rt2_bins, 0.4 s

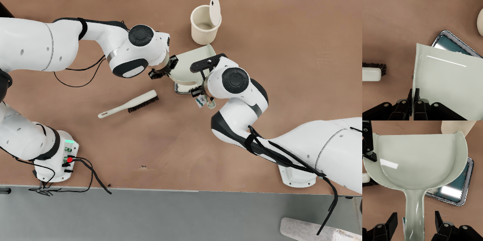R 207 -104 226, 33 12 -93, 37 -93 1, 62. L 289 43 181, 13 -19 -97, 54 -81 23, 6. Camera -190 -8 1175, 27 -1 -96, 2 -100 1

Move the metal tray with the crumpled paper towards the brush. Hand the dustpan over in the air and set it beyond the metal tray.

0 128 128 127 128 128 128 77 128 128 128 128 128 128 254
